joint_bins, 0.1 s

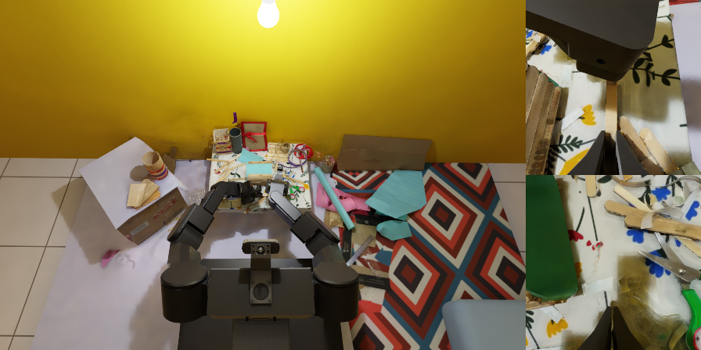R joints -36 6 50 -71 -30 -53 65, 533 -75 31, 44 -5 -90, -17 -99 -2, 1. L joints 40 -13 -42 55 -3 -57 -4, 498 6 21, 17 -76 -63, -98 -5 -21, 8. Camera -115 -2 1321, 49 0 -87, 0 -100 1

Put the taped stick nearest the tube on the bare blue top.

128 127 128 132 128 128 126 0 129 128 127 127 127 128 131 0
